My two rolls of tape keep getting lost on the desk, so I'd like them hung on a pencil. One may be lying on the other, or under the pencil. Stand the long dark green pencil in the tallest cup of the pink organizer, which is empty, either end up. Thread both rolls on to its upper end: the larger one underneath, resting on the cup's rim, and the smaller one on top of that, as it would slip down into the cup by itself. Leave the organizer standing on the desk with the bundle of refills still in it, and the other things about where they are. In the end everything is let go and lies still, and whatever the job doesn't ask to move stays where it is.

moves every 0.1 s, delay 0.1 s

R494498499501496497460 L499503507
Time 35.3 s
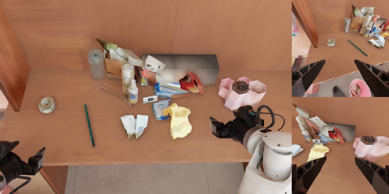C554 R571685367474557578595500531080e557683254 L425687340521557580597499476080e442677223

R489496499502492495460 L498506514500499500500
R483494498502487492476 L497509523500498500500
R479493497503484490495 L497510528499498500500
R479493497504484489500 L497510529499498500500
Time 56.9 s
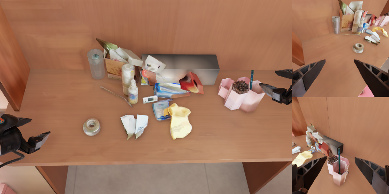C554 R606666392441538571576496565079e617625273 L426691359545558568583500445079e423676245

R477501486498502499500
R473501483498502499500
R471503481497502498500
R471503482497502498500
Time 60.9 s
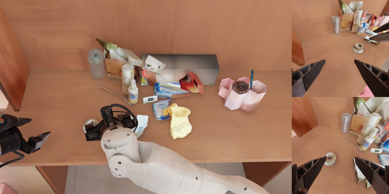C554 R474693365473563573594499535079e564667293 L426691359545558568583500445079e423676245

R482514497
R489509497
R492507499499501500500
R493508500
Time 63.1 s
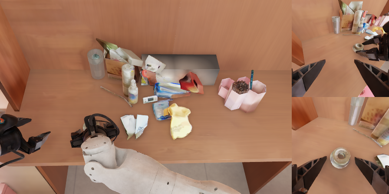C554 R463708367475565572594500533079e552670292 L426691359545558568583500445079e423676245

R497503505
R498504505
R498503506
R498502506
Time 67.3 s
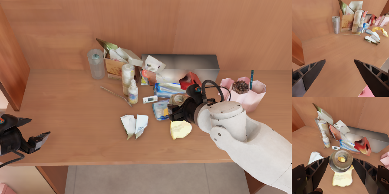C554 R537678376466564569590502543059e612638275 L426691359545558568583500445079e423676245

R538495504500500499490
R537495504500499499490
R539495505
R538495504501500499490
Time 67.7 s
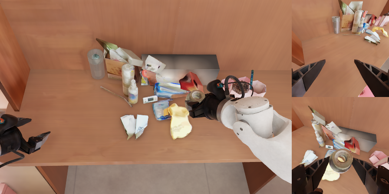C554 R551676377464564568589502545059e617630269 L426691359545558568583500445079e423676245

R537495503
R537495503500500499490
R537495504500499499490
R537495504
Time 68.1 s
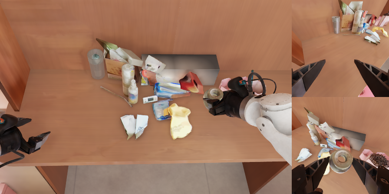C554 R565674378463563568588502547059e620623264 L426691359545558568583500445079e423676245

R536494504500500499490
R535494504
R522496504
R519495503501499499490
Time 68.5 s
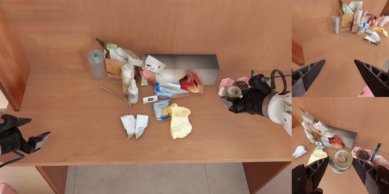C554 R578672379464564568589501546059e621618261 L426691359545558568583500445079e423676245

R519495502
R523495504
R512496503
R509496502
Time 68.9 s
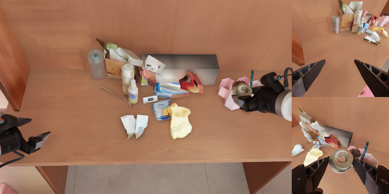C554 R585671380463564567588501548059e621617260 L426691359545558568583500445079e423676245

R509497502
R511497502
R508497502
R507497502500499500490
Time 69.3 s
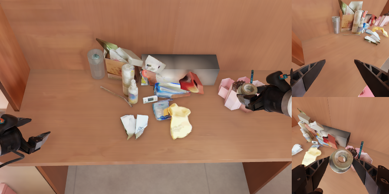C554 R588670380462564567588501548059e621617260 L426691359545558568583500445079e423676245

R506497502
R506497502
R504498501
R503499501
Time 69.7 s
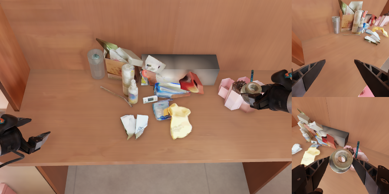C554 R591669380462564567587501549059e621617260 L426691359545558568583500445079e423676245

hold
hold
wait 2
R501496507
R502494514
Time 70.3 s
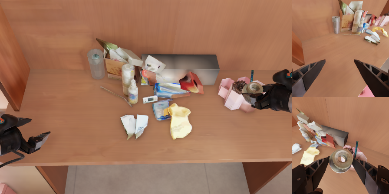C554 R592669381462564567587501549059e621618262 L426691359545558568583500445079e423676245

R503491522
R502489527
R501488529501499501490
R500488528
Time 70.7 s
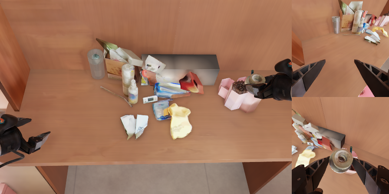C554 R595666390462565566587500549059e618624269 L426691359545558568583500445079e423676245

R500492524
R500494521
R500497518
R500498518
